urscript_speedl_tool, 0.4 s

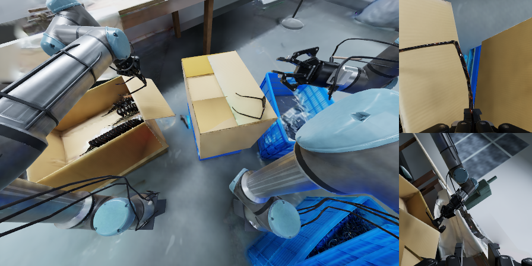R 275 282 407, -95 -2 30, 18 -83 52, 34. L -309 437 548, 31 94 15, 88 -34 32, 5. Camera 1108, 0 89 45, 100 0 0

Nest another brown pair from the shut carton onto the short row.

speedl(in_tool([0.000, 0.000, 0.000, 0.00, 0.00, 0.00]), a=5) # right
rq_move(156) # right
speedl(in_tool([0.013, -0.284, -0.089, -0.16, 0.17, -0.05]), a=5) # left
rq_move(254) # left
